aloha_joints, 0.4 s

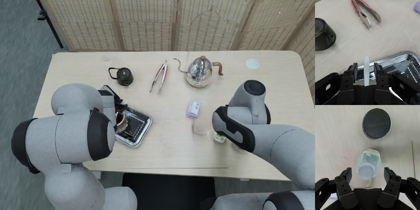R joints 2 -20 -4 -161 -3 142 56, 368 -256 159, 1 -1 -100, -98 18 -2, 62. L joints 12 9 -8 -144 -92 152 91, 497 244 90, 44 -45 -78, -72 -70 0, 32. Camera -32 53 1140, 45 1 -89, 2 -100 0
[0.210, 0.159, -0.134, -2.522, -1.598, 2.656, 1.580, 0.38, 0.034, -0.341, -0.067, -2.810, -0.044, 2.482, 0.983, 0.73]

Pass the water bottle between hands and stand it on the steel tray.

[0.246, 0.090, -0.106, -2.559, -1.489, 2.558, 1.548, 0.42, 0.036, -0.285, -0.075, -2.800, -0.031, 2.513, 0.975, 0.26]
